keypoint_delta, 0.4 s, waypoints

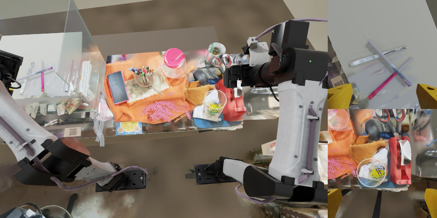R 257 482 307, -4 89 46, 100 0 8, 94. L -480 447 300, -41 77 49, 32 -39 87, 71. Camera 798, -1 93 38, 100 1 0

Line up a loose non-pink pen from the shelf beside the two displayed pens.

R500500500 L511508550423505445526516457
